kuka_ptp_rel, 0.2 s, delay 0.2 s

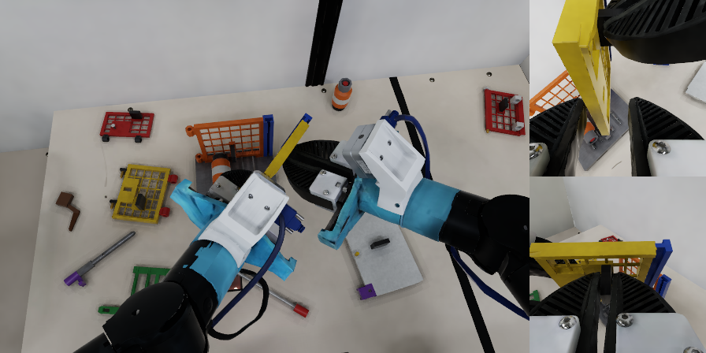R joints 5 69 -46 80 41 -95, 330 -90 259, 60 72 -35, 76 -65 -1, 8. L joints -60 86 -65 49 31 -43, 311 -39 218, 71 -41 -57, -64 -72 -27, 32. Camera 119 -21 686, 41 -5 -91, -13 -99 0

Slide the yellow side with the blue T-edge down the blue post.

R: GRIP(0.0)
L: PTP_REL {A1 -0.05, A2 0.03, A3 -0.02, A4 0.14, A5 0.02, A6 -0.21}
